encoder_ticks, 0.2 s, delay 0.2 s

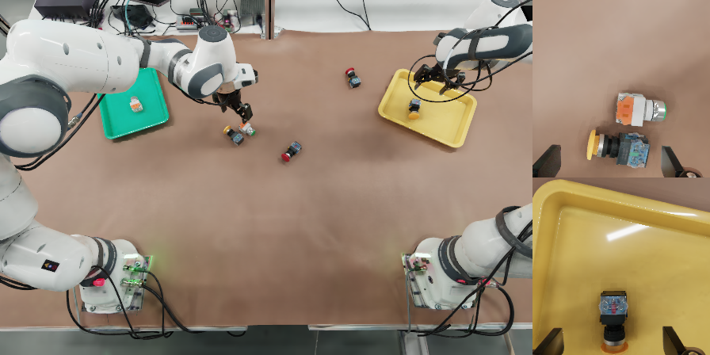R joints -6 20 1 -118 -1 139 11, 592 -576 105, -1 0 -100, -27 -96 0, 84. L joints -20 28 -20 -109 10 137 -12, 493 141 97, -1 -3 -100, -54 -84 3, 85. Camera -50 21 934, 34 1 -94, 0 -100 -1
1976,2277,2062,710,2041,3628,2174,84,1822,2364,1824,803,2158,3606,1916,85

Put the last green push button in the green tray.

1976,2280,2062,713,2041,3628,2174,85,1786,2401,1828,860,2191,3573,1916,84
